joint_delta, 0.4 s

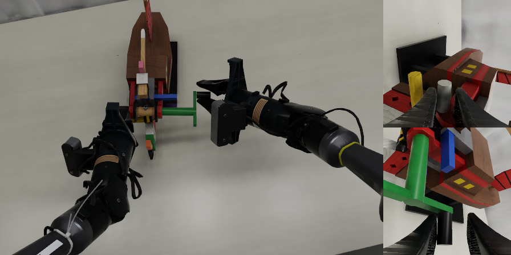R joints 21 105 -53 -60 -28 -12, 406 -52 151, 59 65 -48, 69 -9 72, 28. L joints -39 98 -41 -55 -32 -56, 383 110 139, 86 -14 -49, 48 -7 87, 18. Camera 76 18 904, 33 -4 -94, -13 -99 0

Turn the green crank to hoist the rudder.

R486450520415512578499 L478439540431500554499
